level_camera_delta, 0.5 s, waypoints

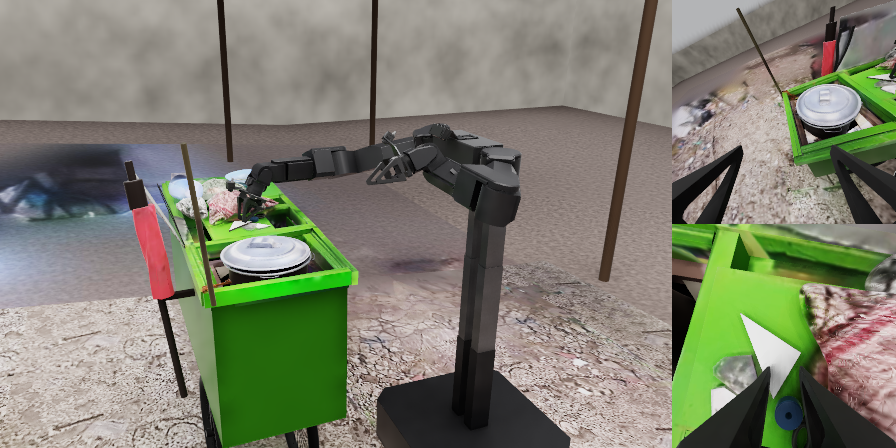R -322 681 1929, -40 88 -26, -52 2 85, 33. L 110 453 1600, -87 37 -32, -20 31 93, 99. Camera 702, 0 34 94, 100 0 0

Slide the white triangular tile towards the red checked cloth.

R482474472496537517547
